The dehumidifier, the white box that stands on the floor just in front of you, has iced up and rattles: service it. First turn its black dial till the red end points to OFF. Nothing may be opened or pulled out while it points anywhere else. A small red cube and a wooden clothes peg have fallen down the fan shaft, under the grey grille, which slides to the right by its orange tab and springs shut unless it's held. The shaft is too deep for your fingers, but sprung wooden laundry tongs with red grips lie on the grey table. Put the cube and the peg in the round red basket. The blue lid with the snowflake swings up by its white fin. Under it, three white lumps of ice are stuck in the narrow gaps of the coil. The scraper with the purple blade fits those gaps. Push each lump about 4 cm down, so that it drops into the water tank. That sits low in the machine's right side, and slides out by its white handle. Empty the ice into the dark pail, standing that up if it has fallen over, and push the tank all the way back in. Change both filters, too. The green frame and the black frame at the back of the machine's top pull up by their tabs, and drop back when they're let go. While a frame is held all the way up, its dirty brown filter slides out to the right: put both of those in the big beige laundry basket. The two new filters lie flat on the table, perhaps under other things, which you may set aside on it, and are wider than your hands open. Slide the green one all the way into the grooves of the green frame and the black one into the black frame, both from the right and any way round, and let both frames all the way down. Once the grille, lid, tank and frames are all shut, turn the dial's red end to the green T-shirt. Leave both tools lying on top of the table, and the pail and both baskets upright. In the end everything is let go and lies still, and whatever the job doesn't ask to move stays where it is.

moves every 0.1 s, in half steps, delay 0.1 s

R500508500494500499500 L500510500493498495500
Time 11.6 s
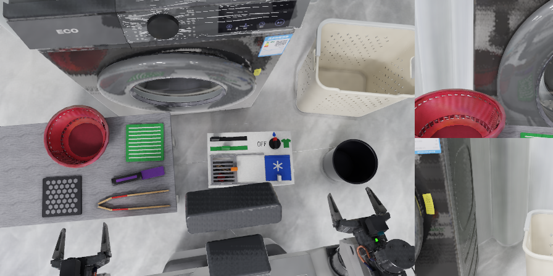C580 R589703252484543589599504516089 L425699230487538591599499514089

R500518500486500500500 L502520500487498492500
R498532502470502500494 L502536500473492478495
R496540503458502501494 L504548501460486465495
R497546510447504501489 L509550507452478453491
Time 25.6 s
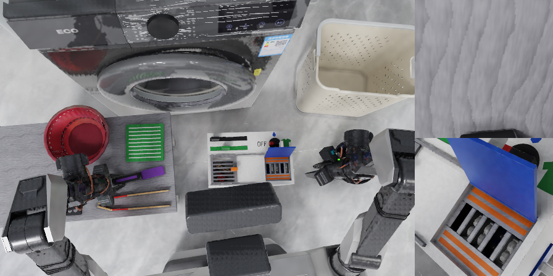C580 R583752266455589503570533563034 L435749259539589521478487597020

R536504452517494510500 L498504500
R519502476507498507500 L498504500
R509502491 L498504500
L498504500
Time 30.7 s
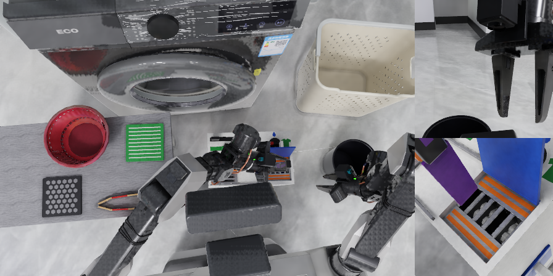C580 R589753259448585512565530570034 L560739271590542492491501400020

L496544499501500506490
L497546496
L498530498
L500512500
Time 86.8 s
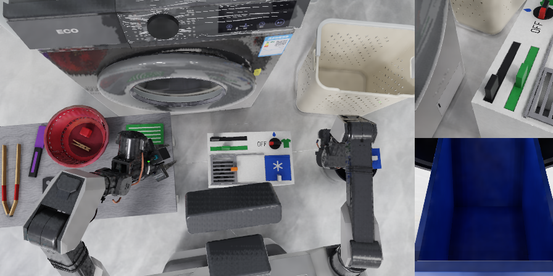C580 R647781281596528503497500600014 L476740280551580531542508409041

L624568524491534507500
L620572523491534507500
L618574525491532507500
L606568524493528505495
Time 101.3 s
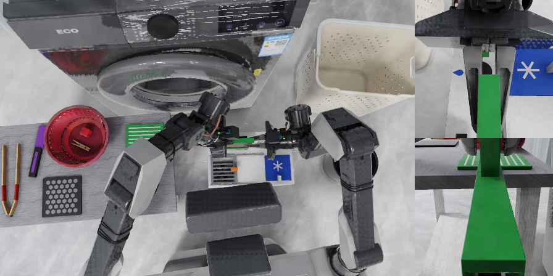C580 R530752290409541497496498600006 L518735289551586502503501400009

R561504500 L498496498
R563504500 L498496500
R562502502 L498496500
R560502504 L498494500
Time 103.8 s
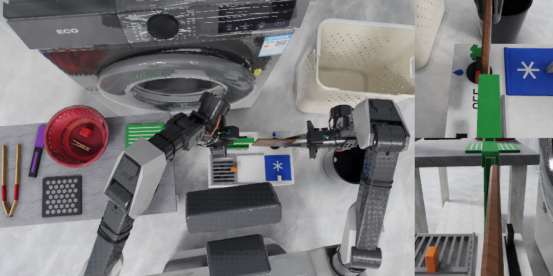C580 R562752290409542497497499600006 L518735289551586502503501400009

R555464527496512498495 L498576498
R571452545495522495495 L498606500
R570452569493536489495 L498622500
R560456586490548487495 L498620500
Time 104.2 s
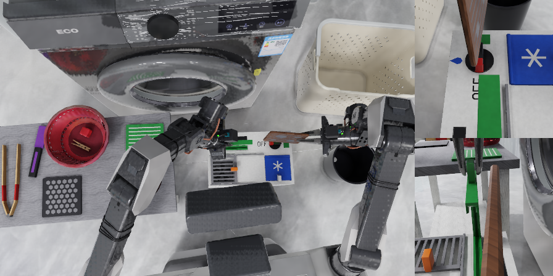C580 R573746295410544505508506600006 L518747289551586503503501400009

R553454589496548485495 L500614500
R553454587494548483495 L500612500
R564452597490556481495 L500594500
R571450606491564479495 L500578500
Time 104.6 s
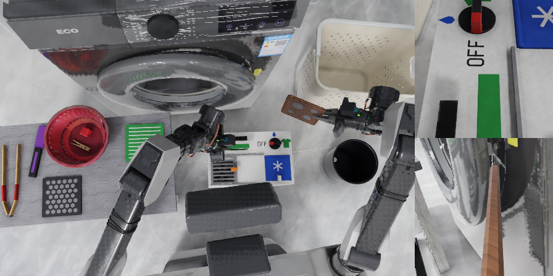C580 R584739314422555531545515588006 L518766289551586502503501400009

R579452611489570476495 L498556498
R580452613487572478495 L500542500
R585456612485574478495 L500528502502500500526
R587462608483578476495 L500520500502500500526
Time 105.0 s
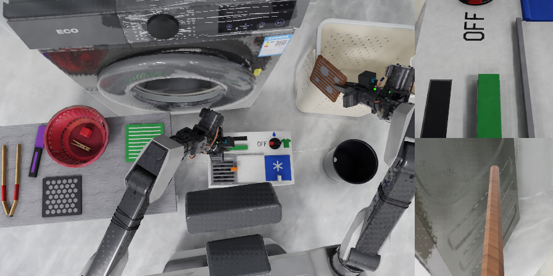C580 R601731335457571555586515549006 L518774289551586502503501400012

R578472597483572478495 L502512502500500498519
R568484585484564482495 L504510502
R558510570486552486495 L504482502
R549530561487542488495 L504452502
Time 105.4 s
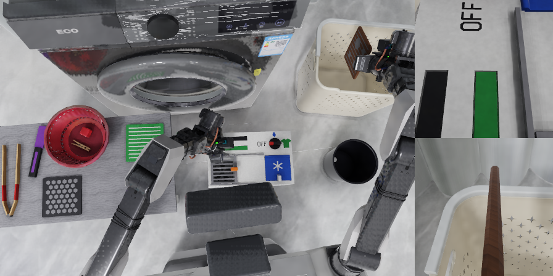C580 R618725353498582557600504497006 L517775288550587501503500400034

R529576542491524495495 L479414503502500502500
R510610530496508498495 L457390507503498506500
R504630515 L424388508504498513511
R502630512 L404394508504500517511
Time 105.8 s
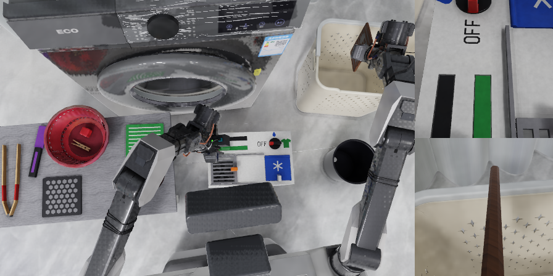C580 R623738361510584554598500482006 L510760288545589501503500400037

R504624515 L390404508502498518513
R504622517 L390406508502496518508
R504618517 L392404508502496518511
R502616512 L392404508502498518507
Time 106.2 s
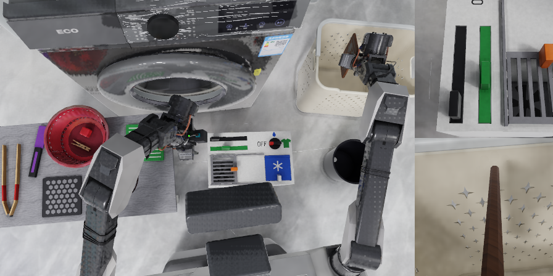C580 R624761365510584553598500482006 L488741287531595500503500400053

R503592508 L394404511502498518510
R501570504 L394404513504496519508
R502538502 L394404513504496519511
R501510504 L394406511504496519508
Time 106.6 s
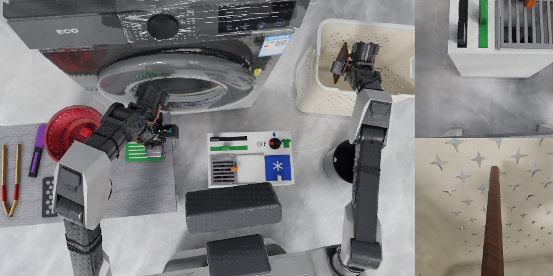C580 R624778366510585551598500482006 L466722287516599499503499400067

R501498504 L404416512504496517509
R501494506 L414424513504498515506
R501496504 L436444514503498510506
R502498502 L454462512503496508500
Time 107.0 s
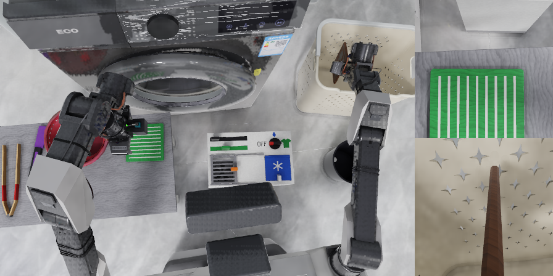C580 R624778366510585552598500482006 L447705287504600500503500400078

L478488511
L495502509
L501508508
L503506506
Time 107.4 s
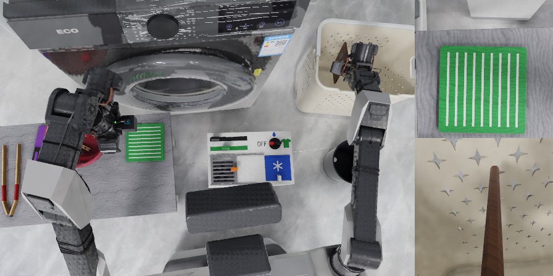C580 R624778366510585552598499482006 L442701287500600500505500400080

L503506506
L503506506
L501504506
L501504504
hold
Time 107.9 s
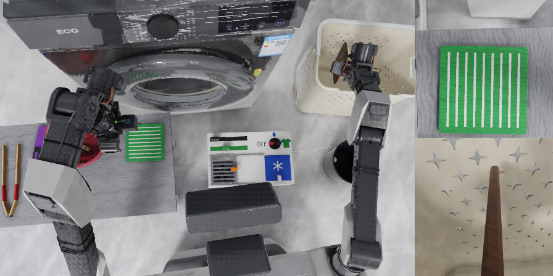C580 R624778366510585552598499482006 L442702288500600500505500400080

hold
hold
hold
R500498500500500500527 L494522499499500506500
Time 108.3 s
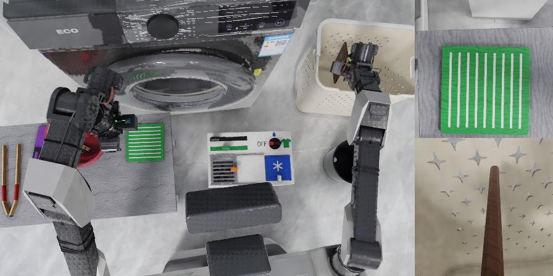C580 R624778366510585552598499482006 L442702288500600501505501400080

R500498500500500500527 L486546500500502512500
R500500500500500500519 L476586495497502524500
R500504498 L469614492496500530500
R499480492 L469630488494500531500
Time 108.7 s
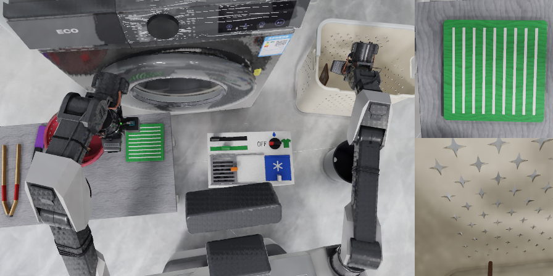C580 R624777367510584553598499482031 L438713290488599503504503400080

R497452490 L467634488492500533500
R496400487 L473622489492500529500
R497360492 L479610489493500525500
R471372478509494509500 L491584491496500514500
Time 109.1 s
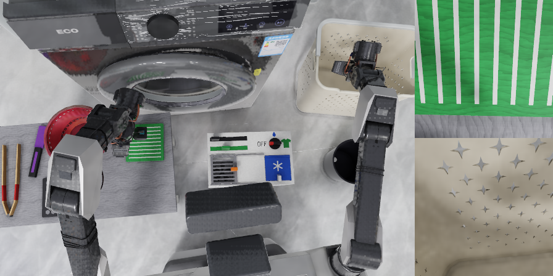C580 R623769363510586550598499481031 L432738289467594500504501400080

R446404463510490519500 L501566494
R415446437504488529500 L512538498
R395470426504486535500 L522522499
R379478420501482536500 L541510509500516500500
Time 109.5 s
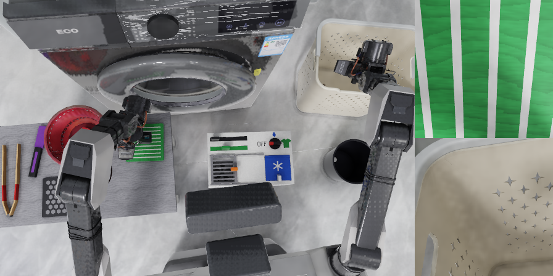C580 R611753355493583556598516488031 L432749288463593499504500400080

R379478420501480536500 L556504517500532500500
R379476424501480538500 L563502514500530498500
R381480424499480538500 L564502506500524498500
R379484424495480538500 L554502503500518500500
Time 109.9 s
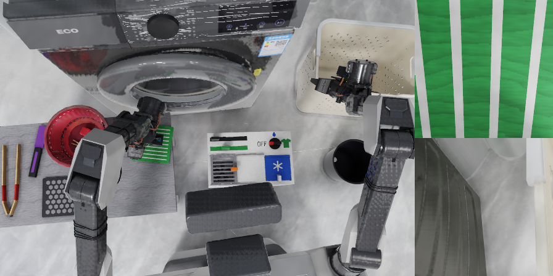C580 R586750340463576553591543501031 L441749290463593505488500401080

R377486424493480539500 L546502502500514500500
R374490427493476539500 L538502503500516498500
R376494428491476537500 L536502503500520498500
R374498429487476537500 L524500501500512500500
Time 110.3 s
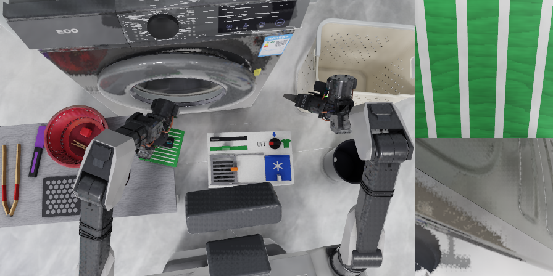C580 R561746326436564543574566511031 L449749292463593509476501403080

R372502427485472536500 L512500498
R372508429484470534500 L506502497
R374512429482472534500 L504502497
R371514433482470534500 L500482500
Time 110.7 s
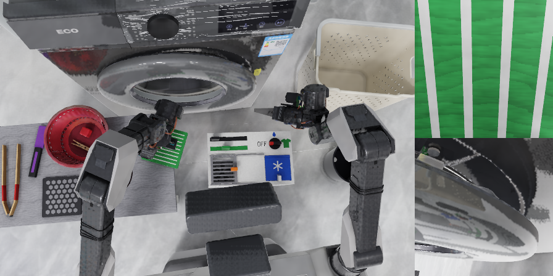C580 R536745313415547524551584515031 L450749292464593511473501404080

R369518433480468532500 L494462501
R369520437480466530500 L491422505500500486500
R369520437480464530500 L493392507497500475500
R382520445481468526500 L488366513496496467500
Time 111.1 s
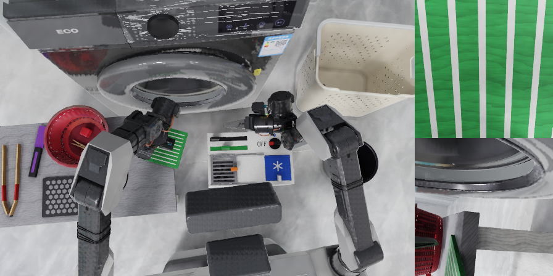C580 R510746301404528498527596511031 L450741290469595507471498404080

R396522448483470520500 L490360513497496463500
R422518462488476515500 L490374513498496467500
R441516470489482511500 L493390511498498471500
R470512484493492505500 L493426509498498482500
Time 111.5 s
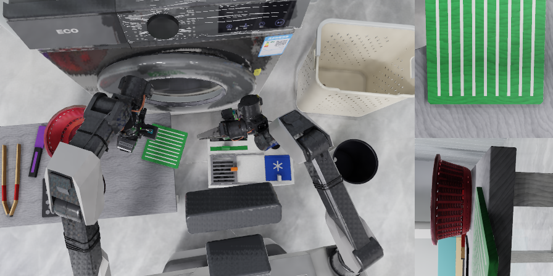C580 R491747292403513478512599505031 L449715291493600502472500404080

R491510493 L493456509499498490500
R500504498 L498484504
L499498504
hold
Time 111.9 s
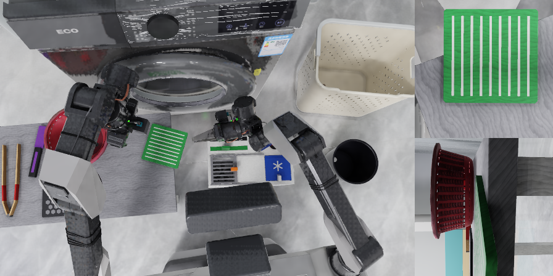C580 R488748290404511476510599504031 L448707292500600501473501404080

hold
hold
R483504494499500504500
R466504486497500508500
R452508478497498510500
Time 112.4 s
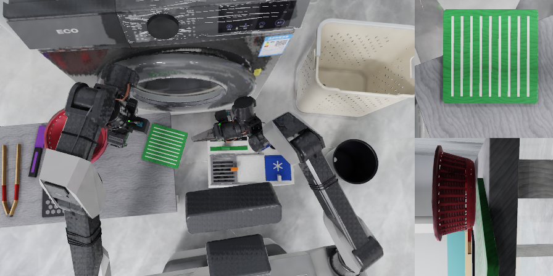C580 R487748291403509476509600503031 L448707292500600501472501404080

R447508475498498512500
R454506482499498510500
R464506483499498508500
R479504493499500504469
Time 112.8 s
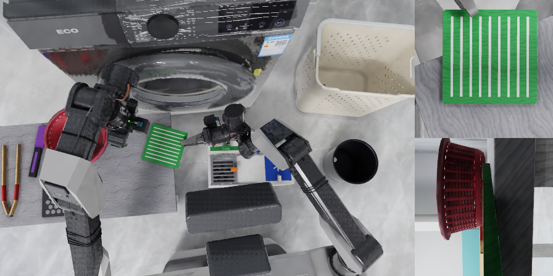C580 R478749287403502475502600500031 L448707292500600501472501404080

R490502497502500502469
R498500500500500502483
R500500500500500500495
R500502500502500500495
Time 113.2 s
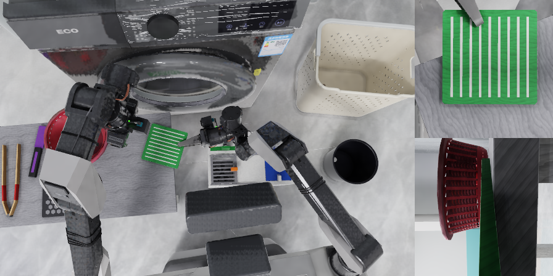C580 R476749286403500475500600500005 L448707292500600501472501404080

R498500500502500500495
hold
hold
hold
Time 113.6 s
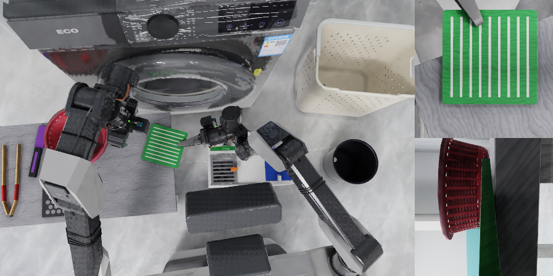C580 R476749286403500475500600501005 L448707292500600501473501404080

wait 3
R514480502
R528458504
R566442504525504495495 L518516498501496496500
R597430512554508491495 L538532499501494492500
R619424519560508486495 L569556493502492486490
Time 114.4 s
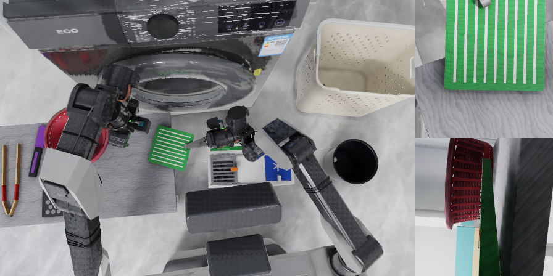C580 R484745285403507476504599513005 L450709293501600502475502403080

R625422518564506486495 L594574492503490480490
R629436514564502486495 L605584483501492478487
R631448513563498484495 L607586483499492478492
R629466513558494485495 L607588483497492477489
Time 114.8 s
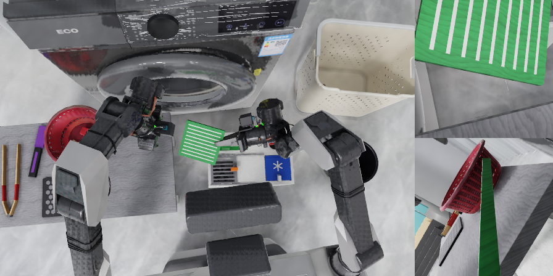C580 R509736287405528486515580558005 L468723292516599505485508401066

R625476512554492487495 L609592486497490479492
R622496511548490488495 L609594486495490479489
R616506511546488490495 L609594484495494479492
R610520510541488493495 L607596485493494479489
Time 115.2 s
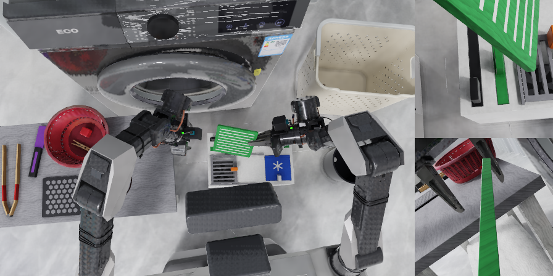C580 R534736288410542491514548587005 L489740292532595506495508400052

R605528511539488495495 L609596484491492479492
R603538511535490494495 L597586486490494481491
R602548509531490496495 L588574489492496483494
R590546507526492499495 L567556494496496487494
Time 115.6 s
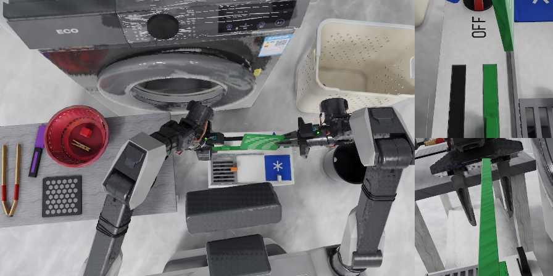C580 R554742289413548495503516599005 L509758289545589503502502400039

R580544508522494499495 L553542495497498490500
R548532504514496500495 L529520496
R522522505508500501495 L514506500
R490508501 L508496501
